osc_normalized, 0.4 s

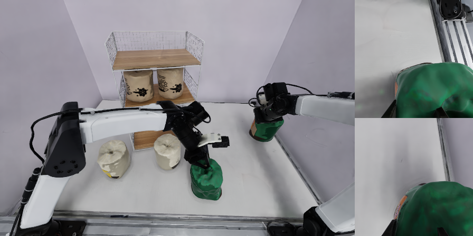R 435 -395 148, 61 -21 -77, -7 -97 21, 39. L 193 -102 137, -27 -59 -76, -96 16 22, 38. Camera -87 6 590, 76 0 -66, 2 -100 2

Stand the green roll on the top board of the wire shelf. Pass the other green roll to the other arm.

[0.002, 0.004, 0.001, 0.000, 0.000, 0.000, 0.25, -0.002, 0.001, 0.009, -0.005, -0.003, -0.004, 0.26]
